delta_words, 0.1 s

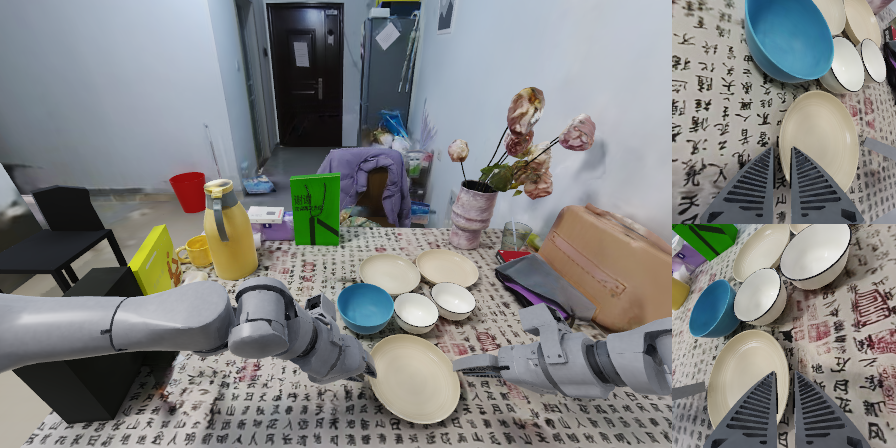R 271 551 340, -44 78 44, 87 49 0, 21. L 64 557 331, 48 84 27, 87 -49 -1, 21. Base. Camera 604, 0 51 86, 100 0 0

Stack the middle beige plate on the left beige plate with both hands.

R right 7 up 15 tipaway 0 open 1 L left 6 up 12 near 4 tipnear 1 open 1 B500500500
